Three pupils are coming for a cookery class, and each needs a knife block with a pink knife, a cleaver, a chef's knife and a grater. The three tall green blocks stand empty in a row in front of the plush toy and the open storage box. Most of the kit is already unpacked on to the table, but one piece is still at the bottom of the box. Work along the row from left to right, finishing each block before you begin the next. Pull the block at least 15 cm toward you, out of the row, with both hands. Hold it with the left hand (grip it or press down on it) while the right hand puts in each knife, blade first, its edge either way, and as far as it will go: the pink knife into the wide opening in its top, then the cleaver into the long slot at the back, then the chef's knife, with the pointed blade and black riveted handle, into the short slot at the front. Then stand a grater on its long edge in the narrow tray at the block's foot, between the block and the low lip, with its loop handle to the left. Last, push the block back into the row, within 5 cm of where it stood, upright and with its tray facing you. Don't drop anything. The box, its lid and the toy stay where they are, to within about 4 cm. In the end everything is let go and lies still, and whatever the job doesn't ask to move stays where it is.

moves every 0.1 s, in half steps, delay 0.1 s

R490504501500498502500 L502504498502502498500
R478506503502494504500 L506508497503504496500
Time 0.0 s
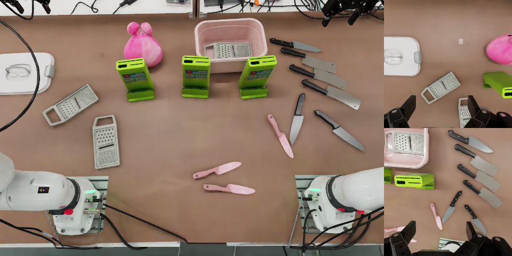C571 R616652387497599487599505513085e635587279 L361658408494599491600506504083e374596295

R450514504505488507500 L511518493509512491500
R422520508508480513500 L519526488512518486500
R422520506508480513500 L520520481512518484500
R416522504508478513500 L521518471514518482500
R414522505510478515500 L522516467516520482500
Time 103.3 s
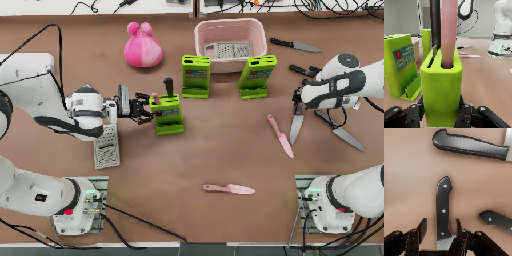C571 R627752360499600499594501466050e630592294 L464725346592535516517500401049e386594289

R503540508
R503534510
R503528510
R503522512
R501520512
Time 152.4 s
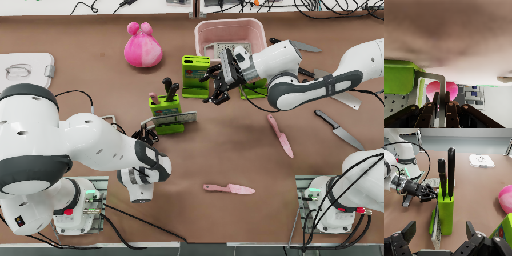C571 R504698352418556488486501599085e665636333 L443744334489536593401502488010e420603279

L496500499
R492506499 L496500499498500500521
R482514498 L496500499498500500521
R457530495 L496500499498500500521
R431544493 L496500499498500500513
R431542498
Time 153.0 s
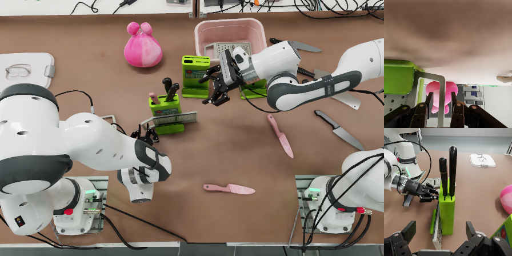C571 R502700350419556487485501599085e662637334 L442743334489536593401502488031e420603279

R418544502 L499498490
R414546507 L500494484
R427538511502506502500 L500492484
R427540511502506502500 L502484464
R425540511504506501500 L501474445
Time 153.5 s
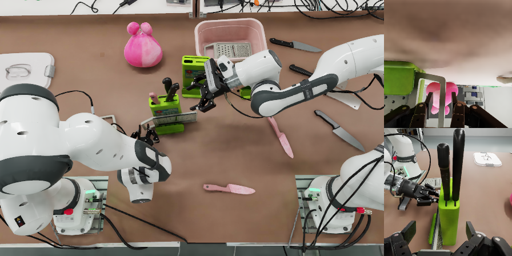C571 R490709348418556485484502599085e648639338 L443744333490537592401502488031e421603278

R425542511504506501491 L501466429
R425542509504504501491 L500456421
R437532510502504502491 L498452438
R447522511 L494450454
R463512513502506502491 L489456475
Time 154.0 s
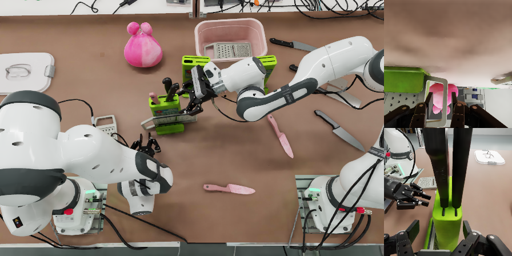C571 R479716347419557486484501599075e636641339 L446743321491538592401503489031e421602274

R478506515500506504491 L487462490504498503500
R484504514500504504491 L485466496504498503500
R488502514 L485468496504496503500
R487500512 L485470496504496503500
R489500509e486500500 L487470496
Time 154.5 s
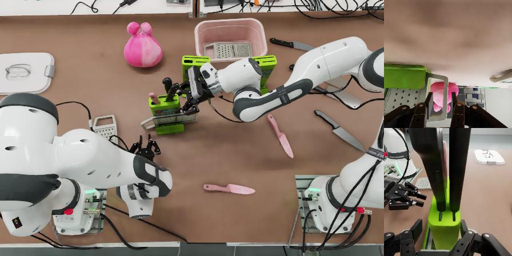C571 R478716348419557487485501599066e633642339 L445741321490537592401503488031e419601272

R489502507 L491472495
R490502503 L496478497
R492502501 L498486498
R494500501 L498494498
R498500502502500500460
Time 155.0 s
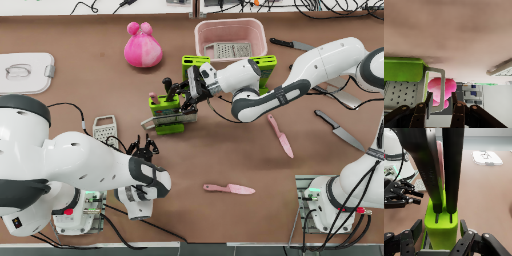C571 R476717348418556487486502599066e632642339 L444737320489536593401502488031e417599270

R502500502502500500460 L500506498
R504500501502500500460 L502508500
R504500501502500498460 L502508500
R504500500502500498460 L502508500
R504500500502500498460 L502508500
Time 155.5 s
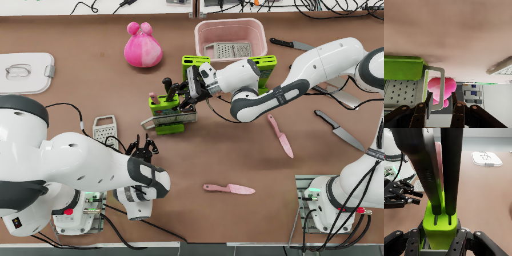C571 R476716349418555488486501599049e632642339 L444737320489536593401502488031e417599270

R506500499502500498460 L502508500
R506500499 L502508500
R506500499 L502508500
R506500499 L502508500
R506500499 L502508500
R506500499 L502508500
R504500500 L502508500
R502494502 L502508500
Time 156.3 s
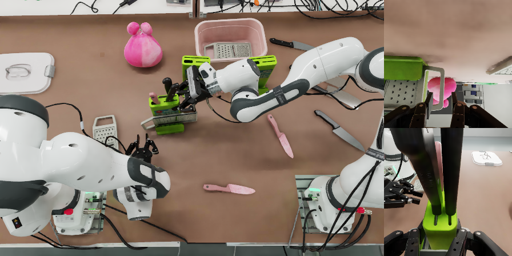C571 R476716349418556488486501599049e632641339 L443737320489536593401502488031e417599270

R500490502 L504506500
R495488505 L504504501
R489486507
R479486511
R470486516
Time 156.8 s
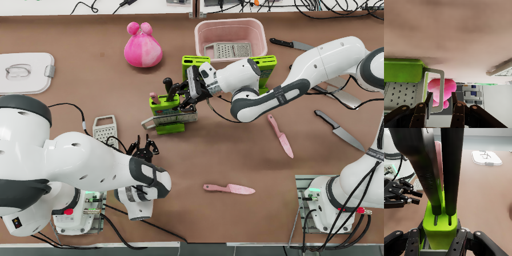C571 R477716349418557488486500599049e631640338 L444738320489536592401501487031e418599270

R459486523
R447486529
R437486532
R432486535
R428488537497502506490
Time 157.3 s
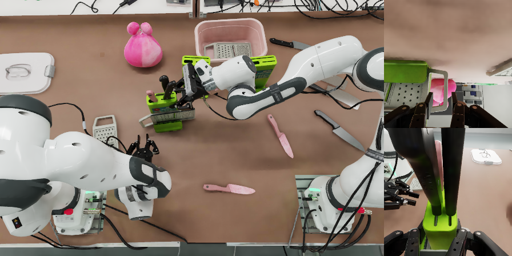C571 R471716352420559489486499599049e627641338 L444738320489536592401501487031e418599270

R426490537495504509490
R426492539495504509490
R426494539493502509490
R427494541493502509490e459578511
R427496543491502509490
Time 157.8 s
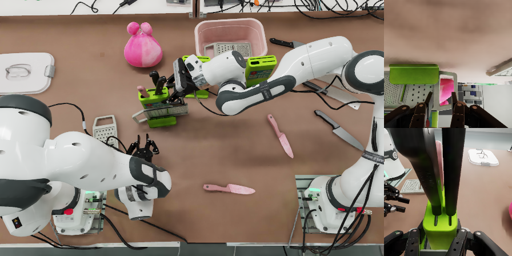C571 R463715358420560491487497599049e620644338 L444738320489536592401501487031e418599270

R429496543491502509490
R429496543491502511490
R431496545491502511490
R433498547491502511490
R435498548489504509490
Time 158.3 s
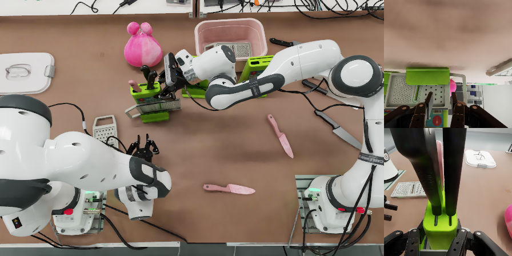C571 R455715363420560492487496599049e613649337 L444738320489536592401501487031e418599270

R436498550489504509490
R438498552489504509490
R440498552489504509490
R442500554489504509490
R447502557487504510490
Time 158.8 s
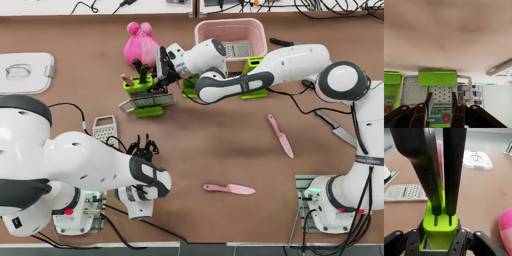C571 R448714370421560493488496599049e606655335 L444738320489536592401502487031e418599270

R449504559487504512490
R453506562487504512490
R458510564487506510490
R464516567487506510490
R468518564487506508490
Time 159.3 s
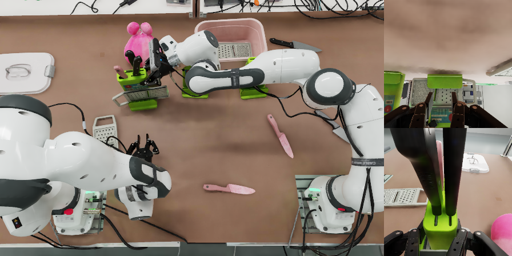C571 R441712378420559493488495599049e599660332 L444738320489536592401502487031e418599270

R474522564487506508490e441560465
R482526549487506508490
R486528546489506505490
R491532541490506503490
R494536535490504503490
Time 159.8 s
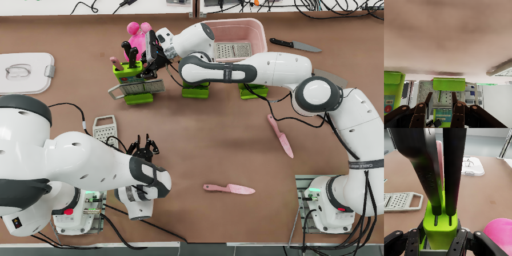C571 R437710385419558493488496599049e591664328 L444738320489536593401502487031e418599270

R496536535490504503490
R498538534488504503490
R500540530488506503490
R501540526489506505490
R502546520489504505490
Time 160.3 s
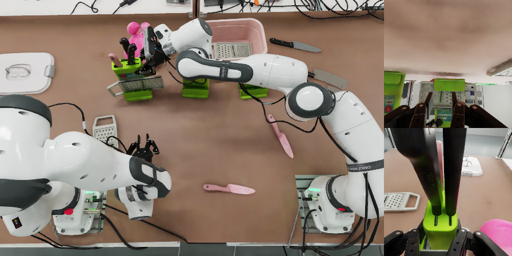C571 R436710388419558494489495599049e587666325 L444738320489536593401502487031e418599270

R506554515487504506490
R506556515486504504490
R508550513486504504490e489532489
R506544513489504505490e489528489
R508542513490504503490
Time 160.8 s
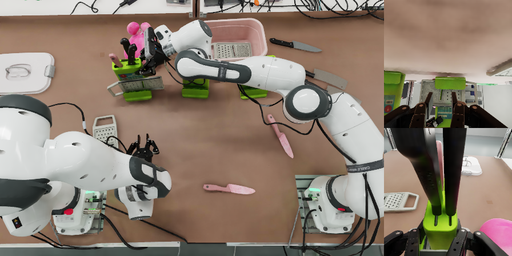C571 R436713388418557492488497599049e586668324 L444738320489536593401502487031e418599270

R508536515492504501490
R508530515492504501490
R506526513492504501490
R505526507494502501490
R502524502
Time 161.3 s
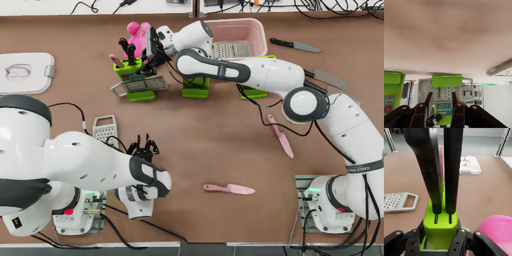C571 R437714391418556492491500600049e585669323 L444738320489536593401502487031e418599270

R502522498
R501520494
R503520492
R503518492
R503516492
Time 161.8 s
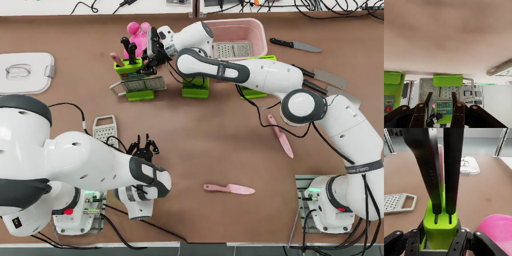C571 R437716391417555492491500600049e584671322 L444738320489536593401502487031e418599270

R503512494
R501508494
R501506494
R501506494
R501506494500500498527 L502494504498500498540
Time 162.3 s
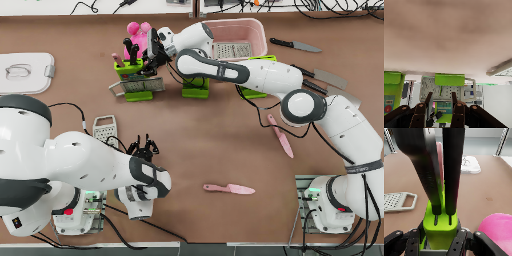C571 R437716391417556492490500600049e584671322 L444738320489536593401502487031e416599270

R501506494500500498527 L503488508495498495540
R501506494500500498527 L508474519486492488540
R501504496500500498522 L512460531479488480540
R509494505500502500508 L516442546474482473528
R517484510 L517424556470480471516
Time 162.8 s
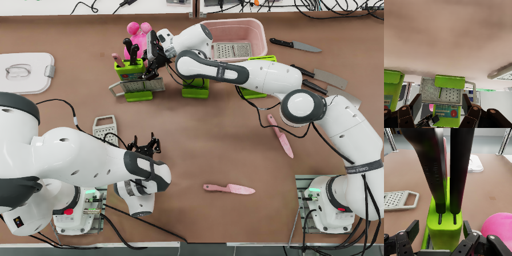C571 R436718389418557491489501599076e585671323 L446736324488544589402509482080e409595269

R536470512 L518416560468478470500
R554456513 L517416556466476468500
R576444511 L516422548468476468500
R592438507500500496500e618398570 L518432544468478470500
R589448501e608404555 L516448532475482477500
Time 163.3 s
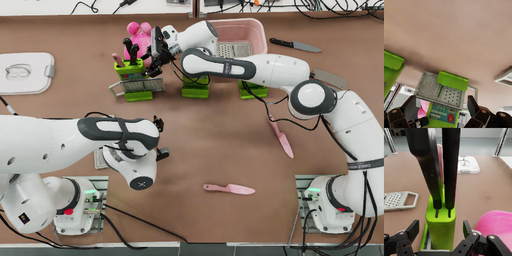C571 R443712392417555492490500600076e594665329 L449722335487563576410524465083e390588262

R595458498499502492500 L520458532475484479500
R601470500499504490500 L526462533475484479500
R607478501499506488500 L531462538475484479500
R615484504499506488500 L534460544475484479500
R622486505499508488500 L534460546477484479500
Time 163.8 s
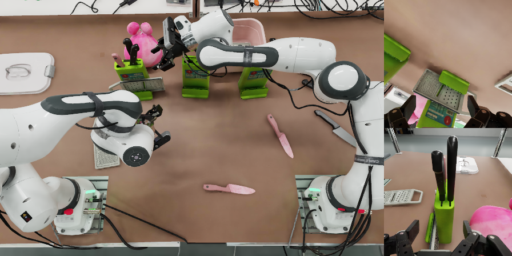C571 R457704393419558491489500599076e611653337 L451716341490575565418531452083e382587259

R624488507499508488500 L534460548477484479500
R601492504497508490500 L529468539482488482500
R599490500497508490500 L529470539482488482500
R599488500497510490500 L531470540480488482500
R607486501497510490500 L534466546477486481500
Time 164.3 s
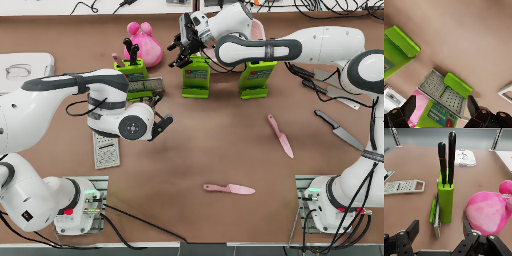C571 R476701393422562493491499600076e627642338 L455710348495584554428535440083e379587260

R593488503497510492500 L530470543482490484500
R599490504495512493509 L532472546482488484500
R603492503495512493509 L534476546480488484500
R611492502497512492509 L541476551478486483500
R595494504497512492500 L538484546482490486500
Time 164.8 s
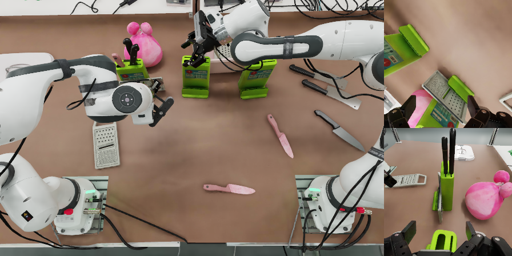C571 R491699393424565495493500600085e639635336 L457703355501589545438536430083e379587261

R599494502497514492500 L543488551482488484500
R603496501497514492500 L549494552478488485500
R611496500497514492500 L556496558476486483500
R597496502497514492500 L551502554478490487500
R601500504497516492500 L556502562476486487500
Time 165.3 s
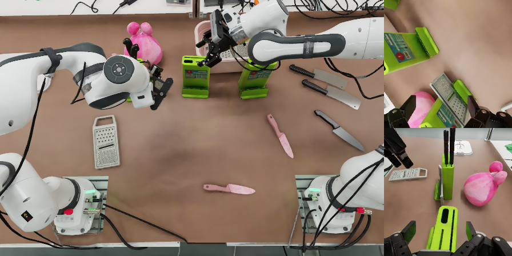C571 R505698393426567496495500600085e649629333 L461699361507593537447535423083e380587264

R603504501497518492500 L561500569474484483500
R595506502497518492500 L559500567474484485500
R581512502497518492500 L564498577472482485500
R565518504499516492500 L571498582468480482500
R545518506499516494500 L565502570472484485500
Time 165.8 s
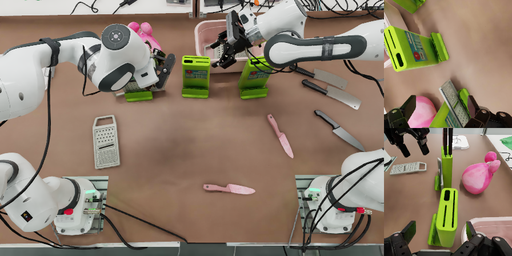C571 R518699391428569499499500600085e658625329 L467695371516595526462530412083e385588271

R528516511500514496500 L568504578470484486500
R516518514498512496500 L571506584468480484500
R515516520498512496500 L563508571472484485500
R517514524500512496500e480474486 L568510578472482483500
R515510524500512496500e480474486 L570512574469482482500
